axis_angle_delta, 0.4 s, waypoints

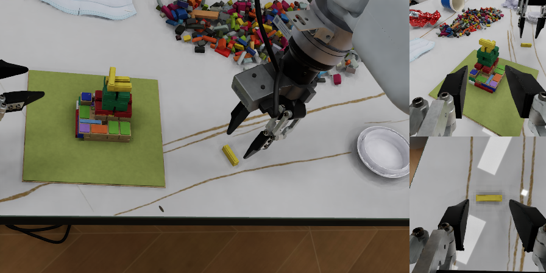R 553 -355 39, -11 29 -95, 93 36 0, 44. L 575 -59 134, 40 -86 -31, -91 -42 0, 42. Camera -15 -13 854, 55 -28 -78, -16 -96 23

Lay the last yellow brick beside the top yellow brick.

right position: 0.0 0.4 -2.3; rotation: 0.01 -0.94 -0.34 0.1; gripper: 4.4
left position: 0.0 0.0 0.0; rotation: -0.40 -0.28 -0.87 0.1; gripper: 4.4
